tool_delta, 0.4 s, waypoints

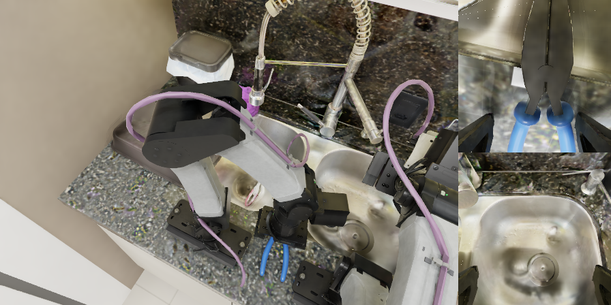R 347 518 306, 33 71 63, 89 0 -46, 89. L 113 703 241, -4 100 -1, 97 3 -25, 62. Camera 876, 0 82 57, 100 0 0

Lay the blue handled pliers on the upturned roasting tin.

R500500500500500500499 L502505502498501500497
